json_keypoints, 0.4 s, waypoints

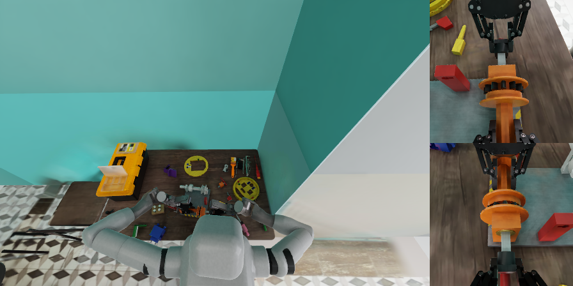R 284 32 63, 10 71 -70, 99 -14 0, 22. L 302 162 70, -9 -70 -71, -99 14 -1, 22. Camera -48 -1 1192, 64 1 -77, 0 -100 -1
{"right": {"points": [272.1, -52.7, 146.7, 263.6, 34.9, 62.5, 305.1, 29.0, 62.6]}, "left": {"points": [313.1, 245.9, 154.8, 281.1, 165.2, 69.4, 322.5, 159.2, 69.8]}}

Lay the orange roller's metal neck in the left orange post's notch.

{"right": {"points": [272.9, -47.2, 146.5, 275.1, 39.0, 62.5, 294.9, 36.3, 62.6]}, "left": {"points": [312.8, 245.9, 154.9, 291.9, 163.6, 69.5, 311.7, 160.7, 69.7]}}
